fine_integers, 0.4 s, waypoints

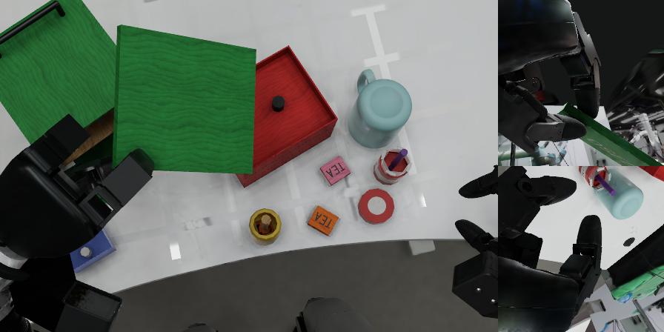R 204 -231 184, 47 52 -71, 88 -32 35, 27, tips -9 69 129, -6 104 128, -47 46 60. L 290 115 377, 60 -67 -44, 17 64 -75, 7, tips 4 -78 124, 4 -91 130, -43 -44 60. Camera 124 45 951, 23 -5 -97, -20 -98 0
20437,-23103,18416,-21867,-17537,-11306,2704,-857,6923,12899,-559,10420,12763,-4654,4560,6043,29020,11491,37667,-1587,22169,-10947,746,372,-7759,12429,406,-9088,13044,-4306,-4356,5966

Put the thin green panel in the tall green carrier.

20028,-23275,18038,-22075,-17768,-10951,3393,-847,6989,12884,-544,10362,12748,-4654,4560,6038,32619,16552,34950,-7435,18865,-13809,0,373,-7762,12427,406,-9089,13044,-4306,-4356,5965
